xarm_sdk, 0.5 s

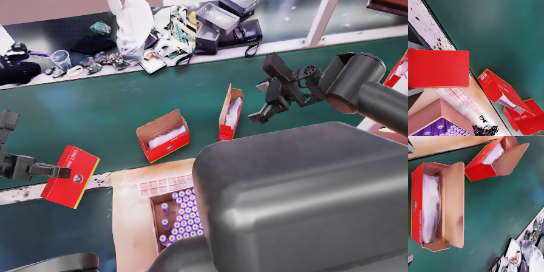R 492 -151 145, 31 64 -71, 90 -44 -1, 106. L 370 397 145, 5 -69 -72, -49 -65 58, 44. Camera 16 78 852, 48 -9 -87, -18 -98 0
right.set_servo_cartesian([492.0, -151.1, 145.1, -179.4, -45.1, 63.5])
right.set_gripper_position(846)
left.set_servo_cartesian([370.4, 396.6, 145.2, 141.4, -21.9, -20.5])
left.set_gripper_position(350)

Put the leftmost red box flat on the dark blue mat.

right.set_servo_cartesian([491.7, -151.2, 145.1, -179.5, -45.1, 63.5])
right.set_gripper_position(850)
left.set_servo_cartesian([265.7, 419.3, 80.0, 129.1, -9.3, 1.6])
left.set_gripper_position(305)
